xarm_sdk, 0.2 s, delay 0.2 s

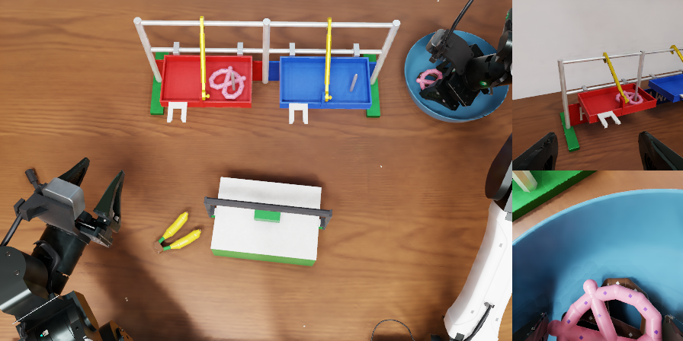R 526 -312 28, 29 48 -83, 82 -56 -3, 67. L 256 255 239, 93 -36 -3, -36 -93 0, 51. Camera 28 32 901, 33 1 -94, 1 -100 -1
right.set_servo_cartesian([526.0, -312.3, 28.1, -177.8, -34.1, 54.3])
right.set_gripper_position(634)
left.set_servo_cartesian([256.5, 255.4, 239.2, 173.1, -88.1, -14.0])
left.set_gripper_position(480)

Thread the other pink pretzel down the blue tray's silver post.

right.set_servo_cartesian([499.8, -279.6, 134.5, -183.2, -37.5, 57.6])
right.set_gripper_position(613)
left.set_gripper_position(484)
